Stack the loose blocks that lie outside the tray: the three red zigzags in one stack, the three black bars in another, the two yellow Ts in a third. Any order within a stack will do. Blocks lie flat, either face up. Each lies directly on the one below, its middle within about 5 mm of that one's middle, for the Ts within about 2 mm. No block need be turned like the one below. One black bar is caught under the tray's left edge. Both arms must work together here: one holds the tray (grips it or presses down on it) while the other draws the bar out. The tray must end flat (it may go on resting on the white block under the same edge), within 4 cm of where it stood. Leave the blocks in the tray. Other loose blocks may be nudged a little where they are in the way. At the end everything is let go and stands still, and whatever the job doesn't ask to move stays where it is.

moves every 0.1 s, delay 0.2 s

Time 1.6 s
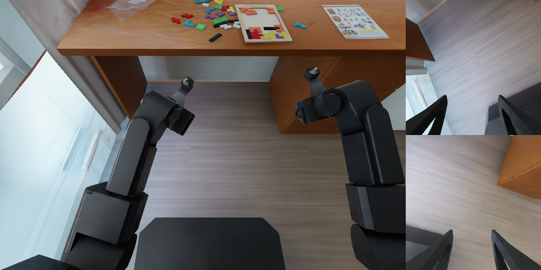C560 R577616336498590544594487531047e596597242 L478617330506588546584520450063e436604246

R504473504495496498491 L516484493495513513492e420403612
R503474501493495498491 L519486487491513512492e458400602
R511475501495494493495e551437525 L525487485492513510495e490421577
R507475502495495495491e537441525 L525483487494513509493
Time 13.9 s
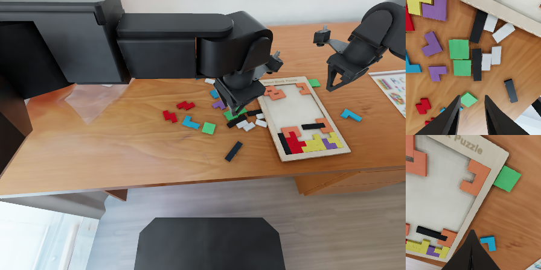C559 R586586341500600499584501555000e634529279 L520585323501600500549499413030e442528317

L500504497500498501500
L500509494500497501500
L500513491
L501515489499500500500e507490502
L502513491e509483503
L499506497503503502500
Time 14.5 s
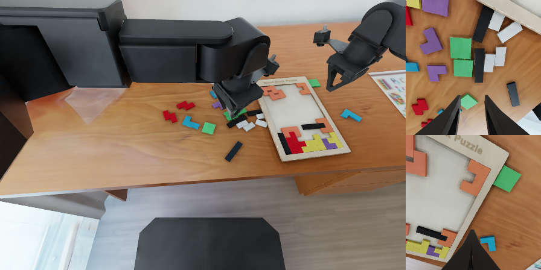C559 R586586341500600499584501555000e634529279 L520589322501600498553498415030e443528317

L503502500
L502504496e508486502
L502505497e510482503
L500503501502502502500
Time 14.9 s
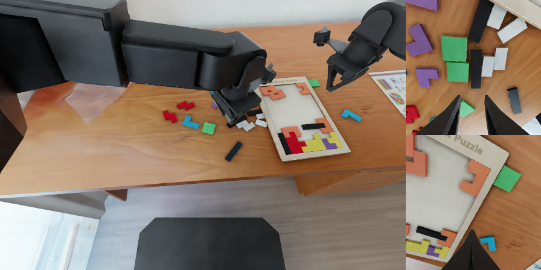C559 R586586341500600499584501555000e634529279 L520593321501600498553498415030e444525317

hold
L501503497
L501503498e509487502
L502502498e509487502
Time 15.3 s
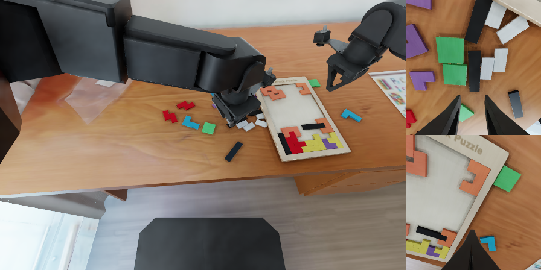C559 R586586341500600499584501555000e634529279 L519594321500600500552499415030e446521318

L500498503503502502500
L502496502
L502497501
L502497501
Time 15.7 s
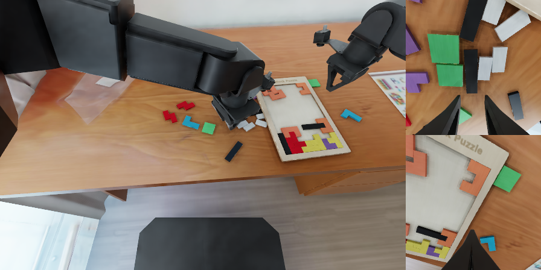C559 R586586341500600499584501555000e634529279 L519596320500600498552499414030e448519318

L502497501
L502497500
L502498500
L501498500
hold
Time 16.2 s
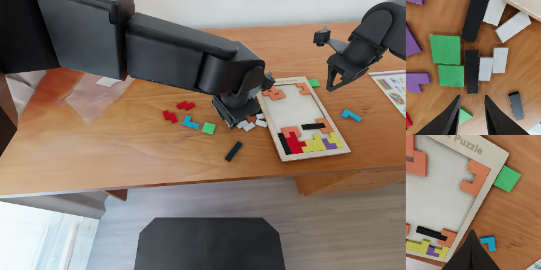C559 R586586341500600499584501555000e634529279 L519595320500600499551499414030e448519318

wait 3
L500503500500498500500
L501506501
L501508499
L501510499
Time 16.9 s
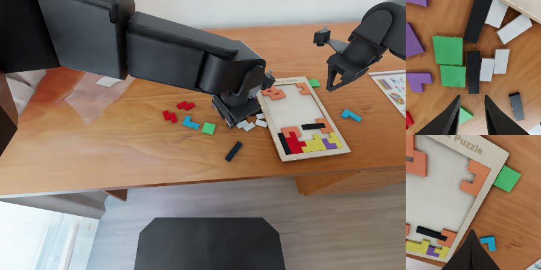C559 R586586341500600499584501555000e634529279 L520595321500600500552500415030e448518318

L500511498e506499501
L499511497e507498501
L497509497
L499503502
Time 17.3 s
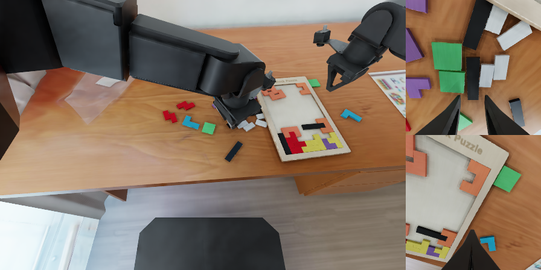C559 R586586341500600499584501555000e634529279 L520597320501600500553499415030e449519318

L498503502
L498502502
L498502501
L498502501
L498502501
L499502501
hold
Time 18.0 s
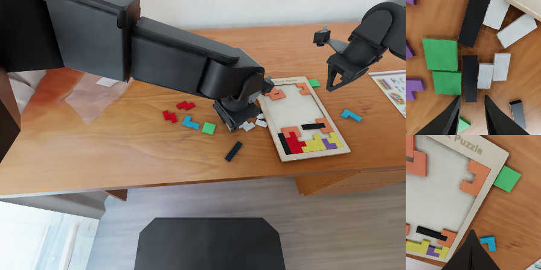C559 R586586341500600499584501555000e634529279 L520599320500600500553500415030e450519319

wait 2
L500502501
L500503501
L499503501
L499503500
L499503501
L500502501
L499502501
L499502501
L499503501
L499503500
L499502501
L500502501
L499503501
L499503501
L499502501
L499502501500499500478
L499501501499499500478
L500500498499500500488
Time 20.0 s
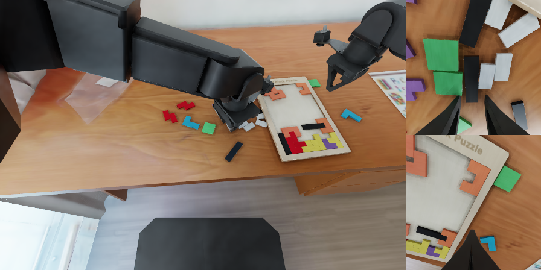C559 R586586341500600499584501555000e634529279 L520599320500600500553500415030e450519319

L500500497499500500495
L500499496499500500495
L500497496499500500495
L500492496
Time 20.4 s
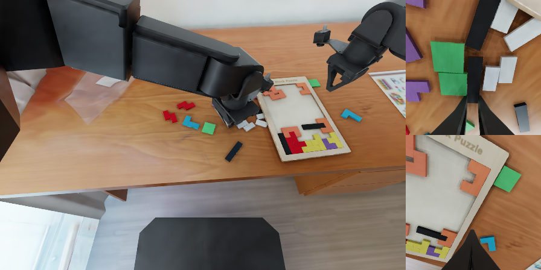C559 R586586341500600499584501555000e634529279 L520599322500600501553500415013e450518319

L500489496e501488500
L499478490e497482500
L497469485
L494473469499503499490
L493478463499503498490
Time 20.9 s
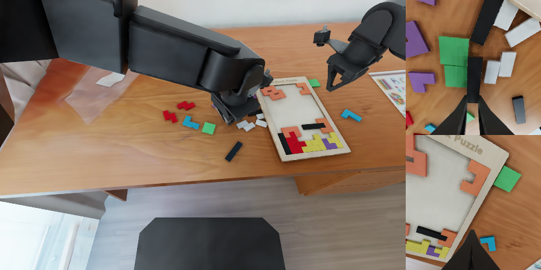C559 R586586341500600499584501555000e634529279 L519595321499600500555501417013e450515319

L493486472499503499490
L494492475499503498490
L493495477
L494496477e496497499
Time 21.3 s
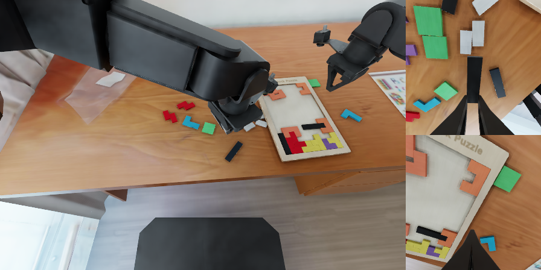C559 R586586341500600499584501555000e634529279 L517589311498600500554501416013e448511318

L495499479e499499500
L494501484
L496501486
L497504490
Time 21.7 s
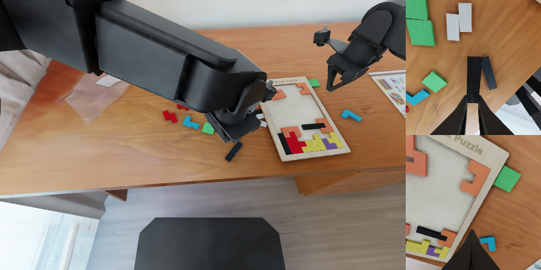C559 R586586341500600499584501555000e634529279 L515589305500600499555500416013e448511318

L498506494
L498509494
L499507494
L498507495
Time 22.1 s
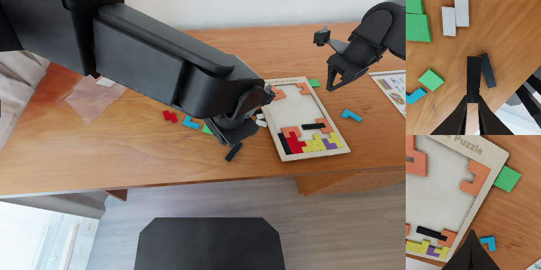C559 R586586341500600499584501555000e634529279 L514590304500600500554500416013e448511318

L499507496
L498507496
L499505497
L500504499
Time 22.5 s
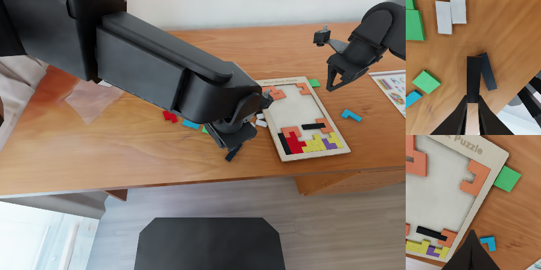C559 R586586341500600499584501555000e634529279 L514592303500600500554500416013e448513318

L499503498
L499503497
L500502497
L500502497
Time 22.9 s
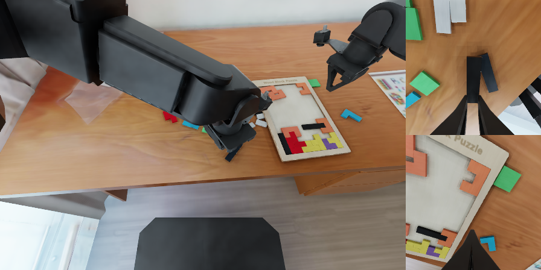C559 R586586341500600499584501555000e634529279 L514593303500600500554500416013e448514318

L500501497
L500501497
L499501498
hold
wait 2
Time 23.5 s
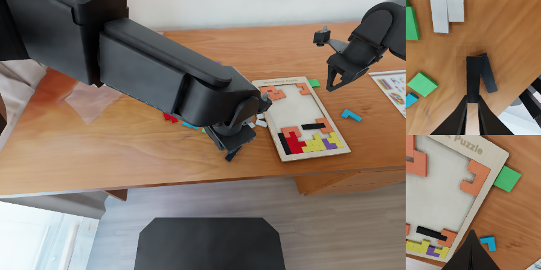C559 R586586341500600499584501555000e634529279 L514594302500600500554500416013e448515318

L503500494
L505500490
L505500489
L507499488
L505499490
L505499490
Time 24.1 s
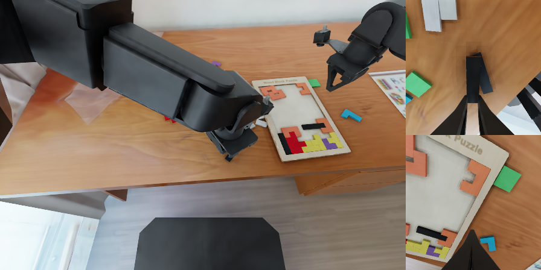C559 R586586341500600499584501555000e634529279 L515595301500600500554500416013e449516319

L504500492
L503501495
L502503497
L502504497
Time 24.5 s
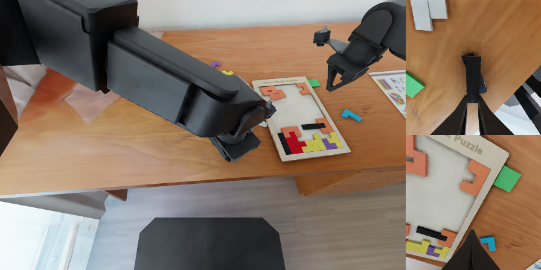C559 R586586341500600499584501555000e634529279 L516595299500600500554500416013e451517319

L501504498
L501504498
L501502499
hold
